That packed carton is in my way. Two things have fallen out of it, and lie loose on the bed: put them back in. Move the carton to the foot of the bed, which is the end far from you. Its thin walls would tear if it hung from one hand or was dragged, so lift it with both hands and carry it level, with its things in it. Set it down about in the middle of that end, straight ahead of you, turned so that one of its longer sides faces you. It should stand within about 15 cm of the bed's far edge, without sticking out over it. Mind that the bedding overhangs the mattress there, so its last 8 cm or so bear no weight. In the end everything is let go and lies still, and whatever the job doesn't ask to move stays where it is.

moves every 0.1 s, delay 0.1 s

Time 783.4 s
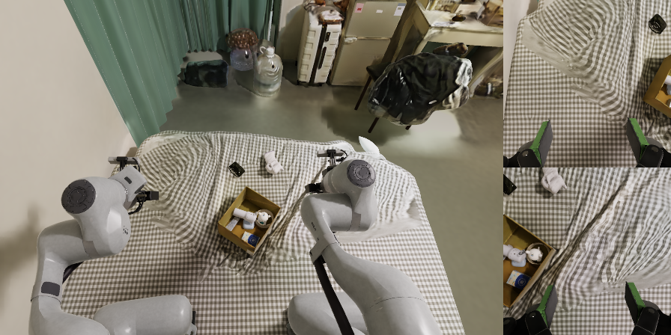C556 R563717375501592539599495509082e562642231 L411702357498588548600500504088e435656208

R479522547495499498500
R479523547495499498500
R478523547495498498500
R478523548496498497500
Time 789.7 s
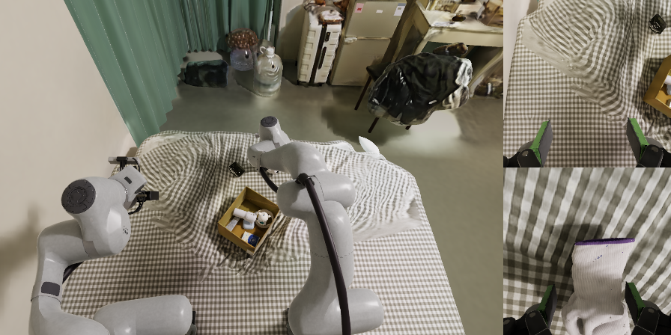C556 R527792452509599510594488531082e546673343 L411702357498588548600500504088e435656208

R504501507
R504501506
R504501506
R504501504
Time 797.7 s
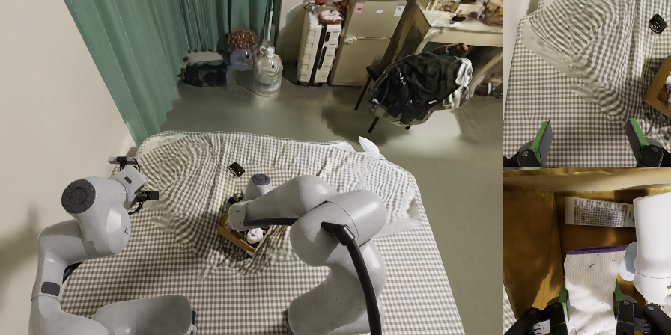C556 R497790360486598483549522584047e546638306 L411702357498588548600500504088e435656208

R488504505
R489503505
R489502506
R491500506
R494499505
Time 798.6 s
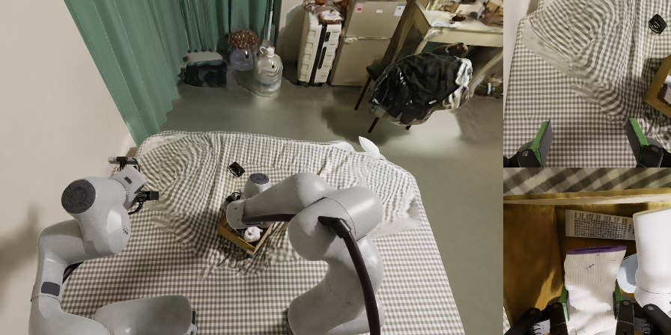C556 R494791362483597483549524584047e546640309 L411702357498588548600500504088e435656208

R501498498
R502498499
R502498499
R502498499
R502498499
R502498499
R502498499
R502498499499500499514 L500500500500500500489
R502498499499500499514 L500500500500500500489
R502498500500500499514 L500500500500500500490
R502498501500500499507
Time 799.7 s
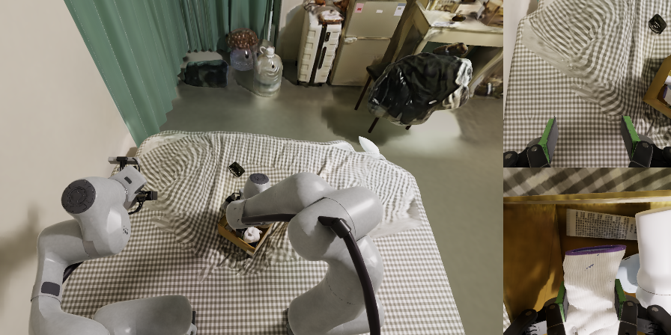C556 R494791361483597482549524584061e546640309 L411702357498588548600500504077e435656208

R501498500
R501498500
hold
hold
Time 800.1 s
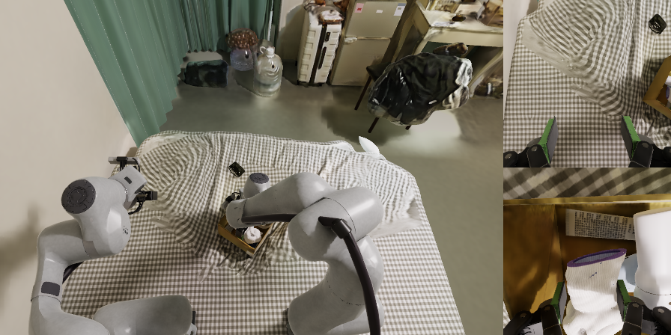C556 R494791361484597482549524584061e546639308 L411702357498588548600500504077e435656208

hold
hold
hold
hold
hold
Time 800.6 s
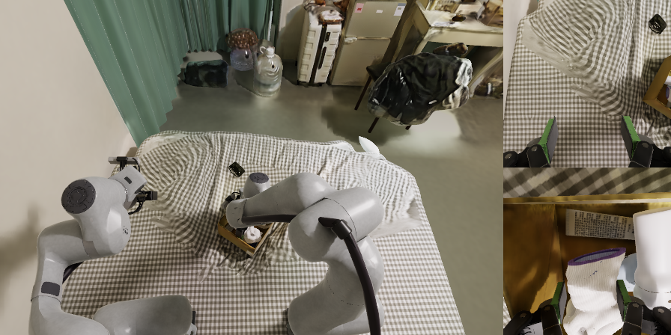C556 R494790361484597482549524584061e546639308 L411702357498588548600500504077e435656208

R502489501 L506506508499498499500
R503477502 L512512516497496497500
R510464504 L520519526495494496500
R517455505501501501500 L527525535494492495500
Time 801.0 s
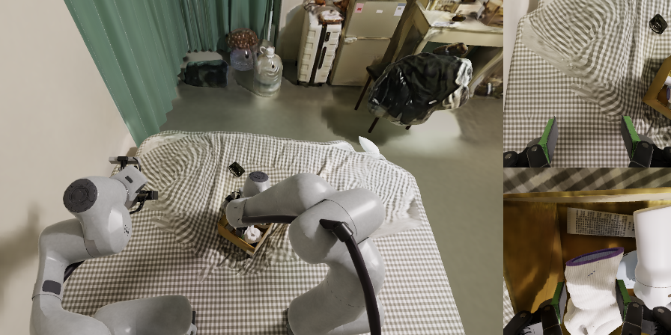C556 R495787361485597481549524584061e547638304 L412704358497588547600500507077e435653211

R522452505 L530527540493492494500
R531460503502501503500 L531527543492492493500
R539470499503500504500 L530524544492492493500
R545478496503500505500 L530522544492491493500
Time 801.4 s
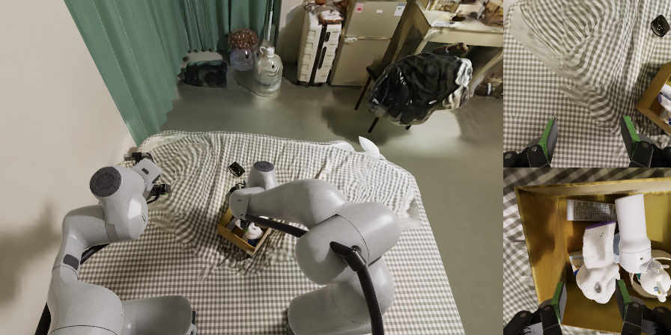C556 R501775364486597482550523584061e549634295 L418711366497591542599497513077e434645220

R535488494502500504500 L524515535494493495500
R536493493502499504500 L524515535495493495500
R537496493503499504500 L526516535495493494500
R542497494503499505500 L529518538494492493500
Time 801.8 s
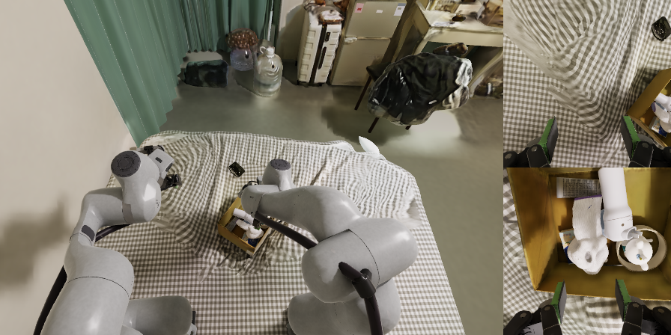C556 R514770363484597484550522584061e551631286 L425718376498594535598494521077e434636236

R534498495502500504500 L524514531495493495500
R536497495503500504500 L525516534495493495500
R537497495503500504500 L526518536494492495500
R542497494503499505500 L528520539494491494500
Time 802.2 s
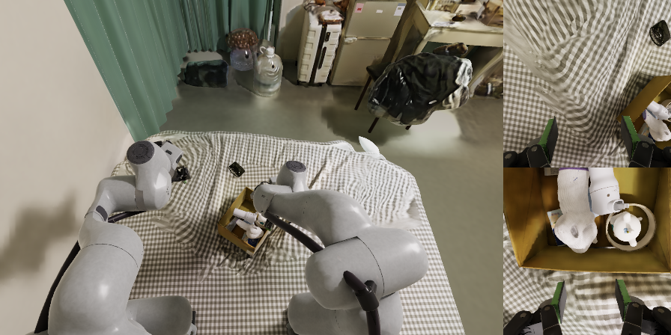C556 R525770362483598486550521584061e553631282 L431724383499595530596492528077e434632249

R533497495503499505500 L523516533495493495500
R535497495503500505500 L523517535495492495500
R537497495503500504500 L524519536494491495500
R542497495504500504500 L526521539494490495500
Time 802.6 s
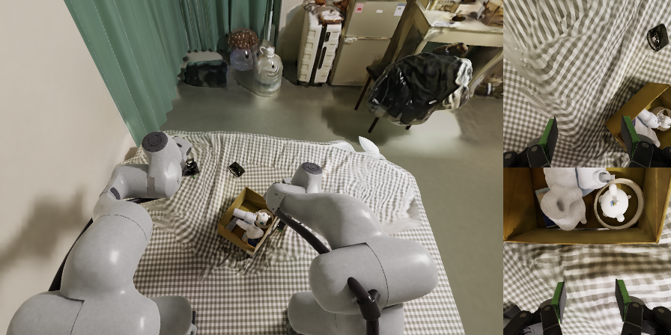C556 R537770361481597487550521584061e555630278 L438729391500597524593491535077e433630262

R534498496503499504500 L520516533495493496500
R536498495503499504500 L520518534494493496500
R539498495504499503500 L519519536494492497500
R545498495504499503500 L522521538493490497500
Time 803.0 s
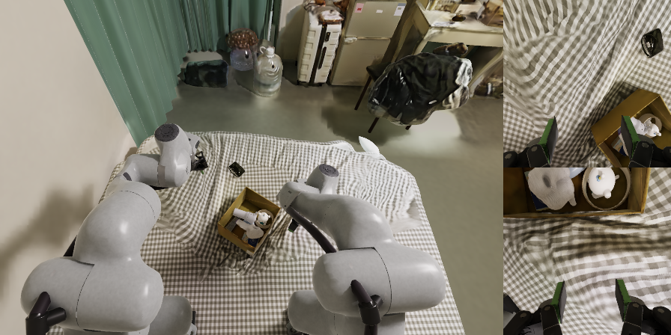C556 R548769361479597489550521584061e556630276 L445735399503598520590489541077e433630275

R536498495503498502500 L516516531494492498500
R539498495503498502500 L516518532493493499500
R540497495503498502500 L516519533492492500500
R546498495504498502500 L519521536491491500500
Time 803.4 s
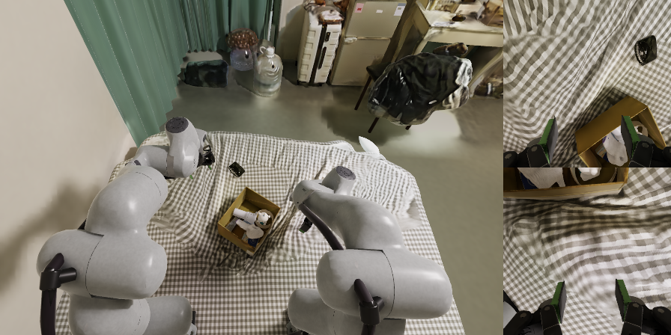C556 R559769360477597491550520584061e558630275 L451741406505599515587488549077e432632288

R537498495503498502500 L516516529493493500500
R539498496503498502500 L518518531493493499500
R541498496503498501500 L520520532493492500500
R547498497504498502500 L523521535492491500500
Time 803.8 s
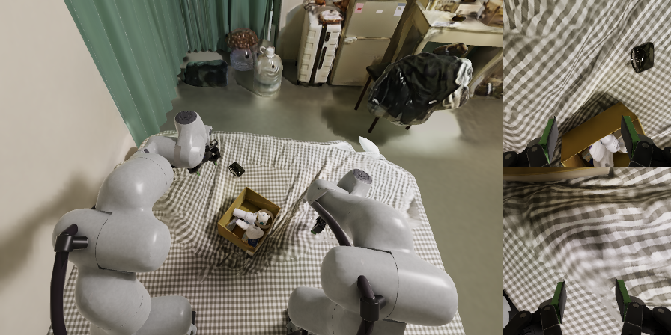C556 R570769358475597493550519584061e560630275 L456746414506599509583490555077e431636300

R538498499503498502500 L519516529493493501500
R536504500503498502500 L520518532493493500500
R535510501503498501500 L520520534492493501500
R538517501503498501500 L522522537492492501500
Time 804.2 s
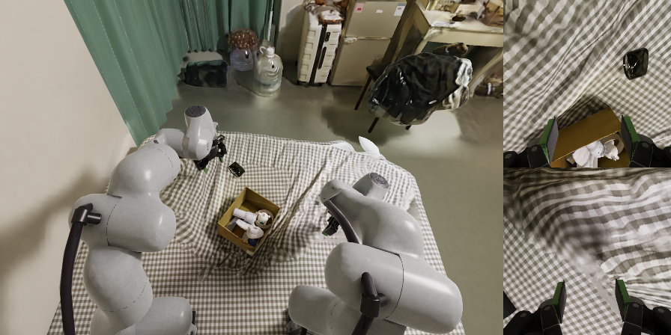C556 R580768357474596496550518585061e562630275 L462752421507600504578492562077e432642312

R532517502502498501500 L525525541491491501500
R524516505 L525527543491490501500
R516513507 L525528544491490502500
R511511509 L524529544492490502500
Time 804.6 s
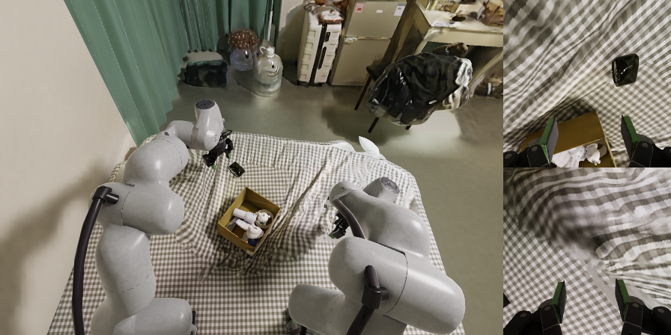C556 R586770355472596496550518585061e563630276 L469758429509600497574496568077e433650323

R510510508 L523529543492490503500
R508509507 L521528540493491503500
R505507504 L515521533494493503500
R502504503 L511521527496495503500
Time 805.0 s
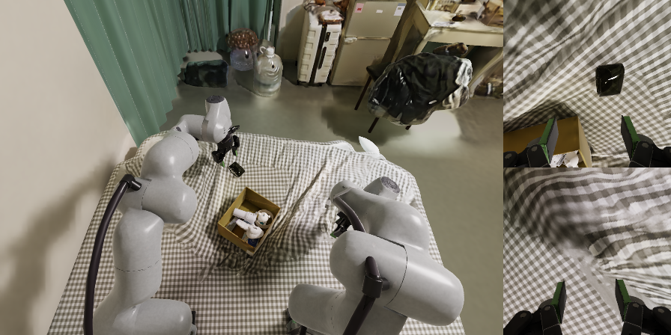C556 R588772357474596496548517586061e564630279 L476766439509599490567501574077e437664335

R499501502 L507519521498496503500
R498498501 L505517516498497503500
R497497500 L503514512499498503500
R498497500 L503511510499498503500
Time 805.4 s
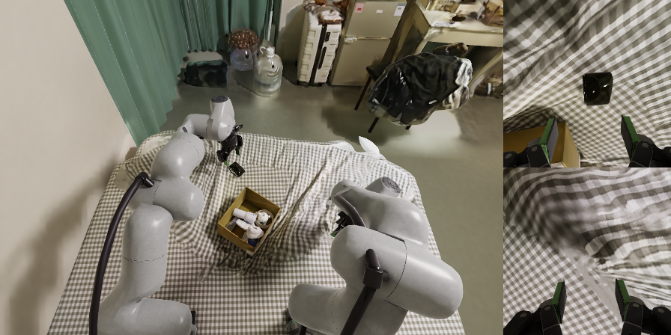C556 R589773358473596496548517586061e565631281 L480773444510599487565503576077e440675341

R498497499 L502509509499498504500
R498497499 L501508508499498504500
R498497499 L501508507499498504500
R498497499 L501509507499499503500
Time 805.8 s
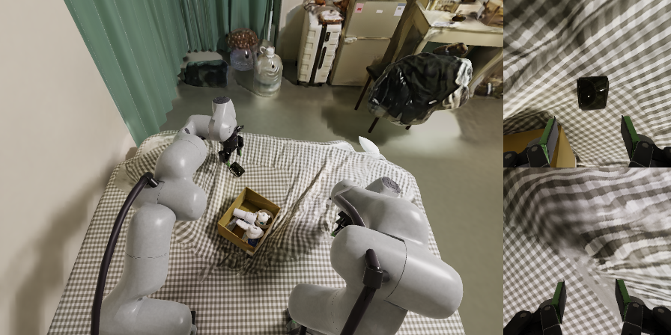C556 R588773358473596496548517586061e565631281 L481776445510599487564503577077e441679343

R498497499 L500508507499499503500
R499498499 L499505506499499503500
R499498499 L499503505499499503500
R499498498 L499500504500499504500
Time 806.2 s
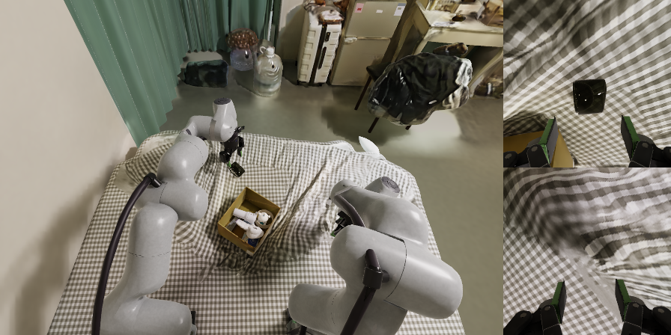C556 R588773358473596496548517586061e565631281 L482778446511599486564504577077e442682344

R499498498 L499499503500499504500
R499499498 L498499502500499504500
R498500497 L498499502500499504500
R498501497 L498500502
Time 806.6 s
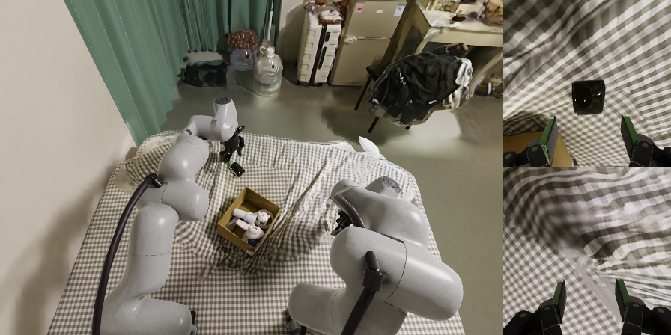C556 R589772358473596497548516586061e564631281 L482778447509599487564505577077e442683344

R498501497 L499500502
R499500498 L499501501
hold
hold
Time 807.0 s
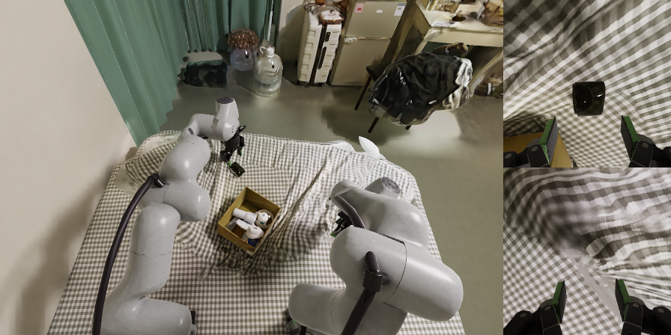C556 R588772357473596497548516586061e564631280 L481778447507599487563506577077e443684344

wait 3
L501510498
L502520496
L502519496
L503524496
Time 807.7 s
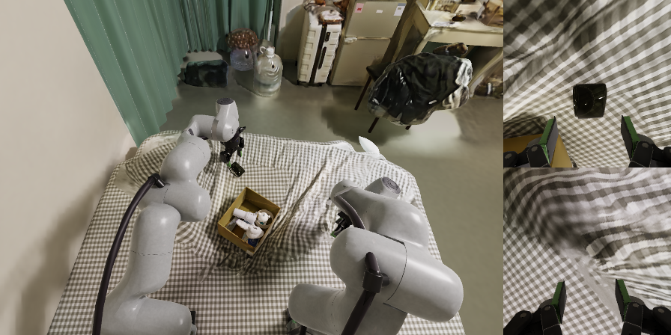C556 R588772357473596497548516586061e564631280 L481781446507599485563507577077e443685344

L503523497
L503522497
L503520497
L502517497
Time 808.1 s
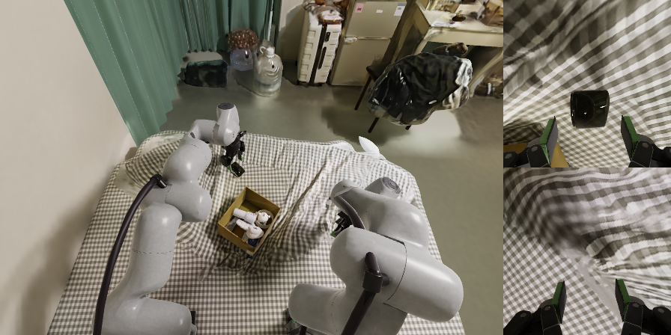C556 R588772357473596497548516586061e564631280 L482786446507599485563507577077e443687345

L502514497
L501513497
L501512497
L501512497
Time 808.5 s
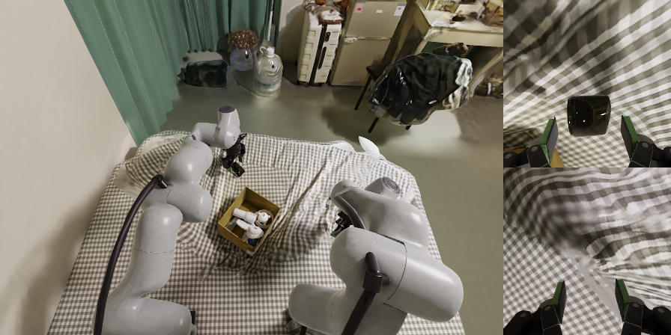C556 R588772357473596497548517586061e564631280 L483790445507599485563507577077e444689345

L501511497
L500508497
L500506498
L500503498
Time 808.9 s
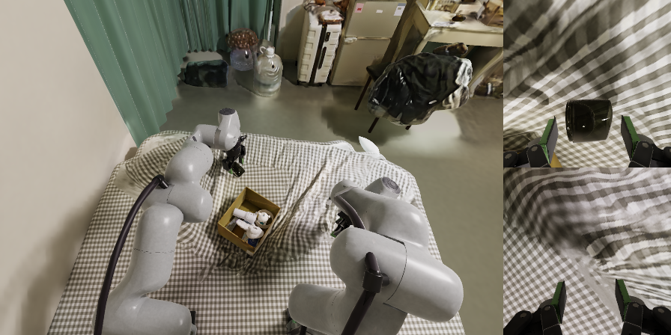C556 R588772357473596497548517586061e564631280 L483792445507599485563507577077e444689346

L500503498
L500502498
L500502498
L499502497
L499500496
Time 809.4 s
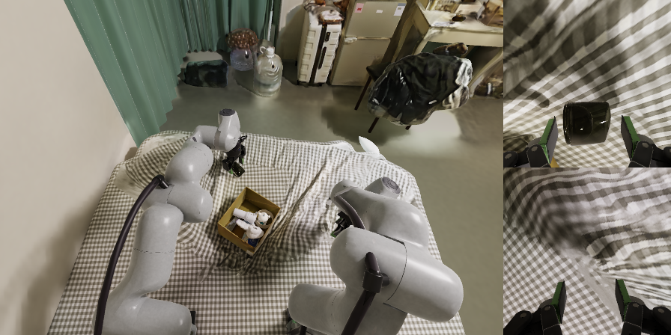C556 R588772357473596497548517586061e564631280 L483793446508599487563506577077e444689346

L499498496
L499495496
L499495497
L499496498
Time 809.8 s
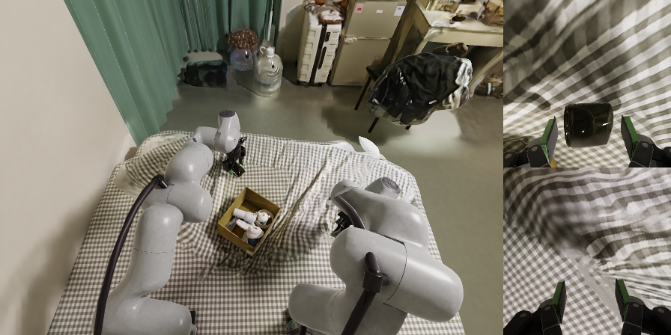C556 R588772357473596497548517586061e564631280 L483793445507599487563506577077e444688345

hold
hold
L501502501
L501502501
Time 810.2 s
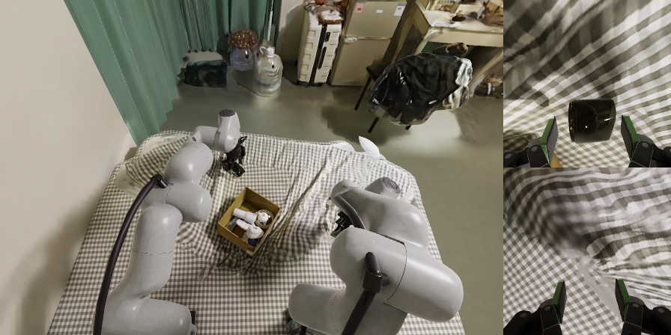C556 R588772357473596497548517586061e564631280 L482792444507599487563506577077e444687345

L501502502
L501502502
L501502502500500499460
L501502502500500499460
L501502502500500499460
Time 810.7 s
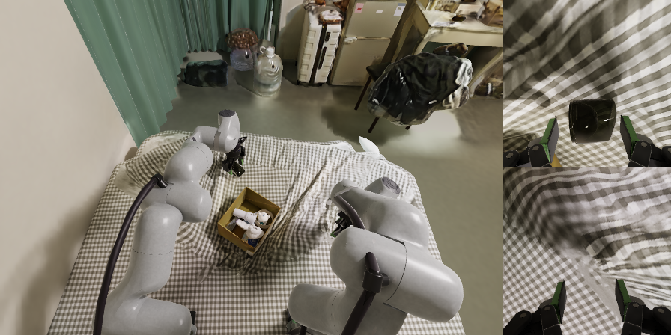C556 R588772357473596497548517586061e564631280 L482792444507599487563506577060e444687345

L501502502500500499460
L501502502499500499460
L501502502499500499460
L501502502499500499460
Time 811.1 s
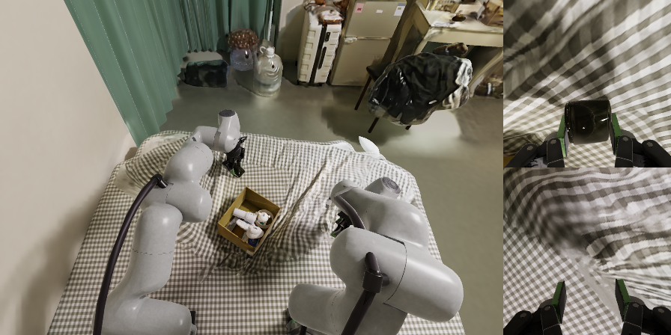C556 R588772357473596497548517586061e564631280 L482792444507599487563506577049e444687345

L501502502
L501502502
L501502501
L501502501
L501502501
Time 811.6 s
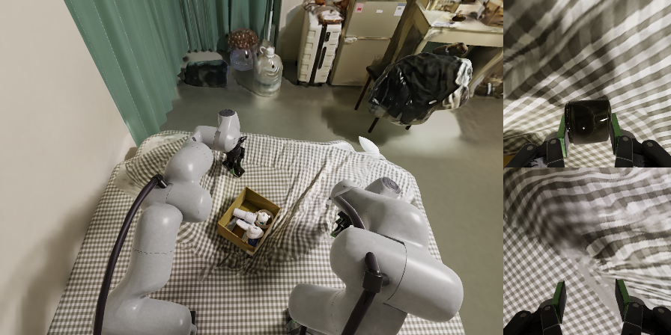C556 R588772357473596497548517586061e564631280 L482792444507599486563507577049e444687345

L501502501
L501490502
L500477503
L501460498502504499490
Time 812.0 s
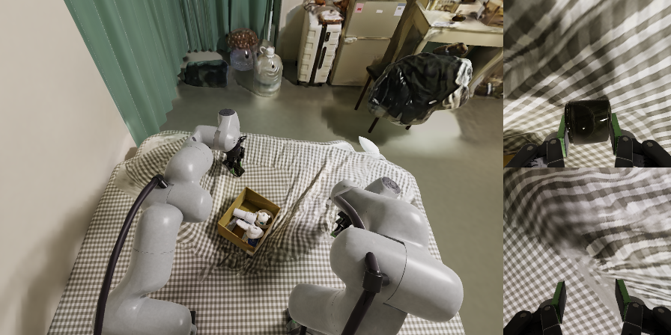C556 R588772357473596497548517586061e564631280 L482792445507599486563506578049e444687345

L502444493502507499490
L505440481504515500490
L507441469505520501490
L508450456506524502490
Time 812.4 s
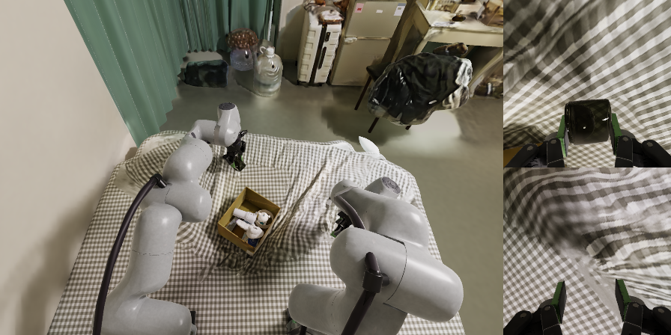C556 R588772357473596497548517586061e564631280 L485780447509599490570501572049e444682343

L507459449508526503490
L506468444509527505490
L504473440510527506490
L503477438510528507490
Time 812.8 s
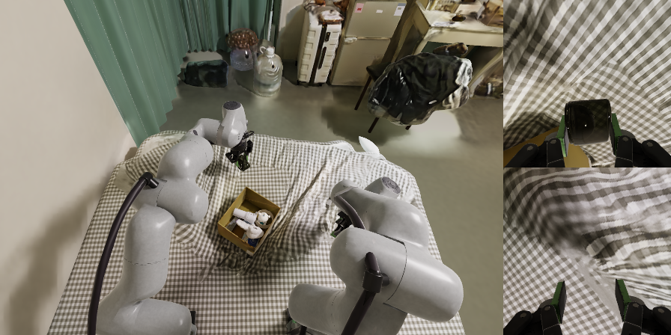C556 R588772357473596497548517586061e564631280 L492772439508600497585495553049e443668336

L502478438510528508490
L501479438510528508490
L501479439510527509490
L500479440510527509490
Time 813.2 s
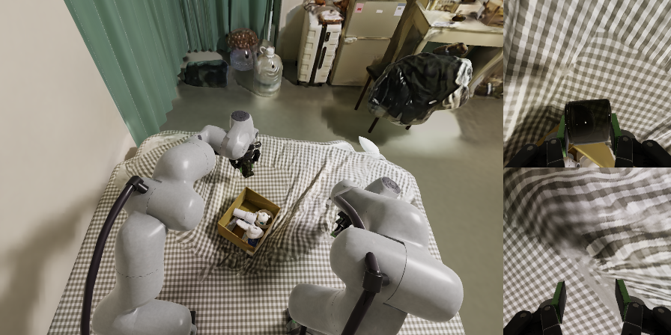C556 R588772357473596497548517586061e564631280 L497768428505600504595495529049e443657327

L501479440510527509490
L501479440510528510490
L500481441510528510490
L499485441510528511490
